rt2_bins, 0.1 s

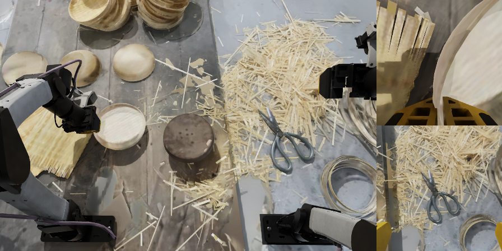R 279 -350 321, 49 1 -87, 1 -100 -1, 94. L 292 298 47, -5 -28 -96, 7 -96 28, 2. Camera -23 -14 801, 40 2 -92, 0 -100 -2

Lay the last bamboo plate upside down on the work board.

0 128 128 128 128 128 128 0 128 128 129 128 128 128 255
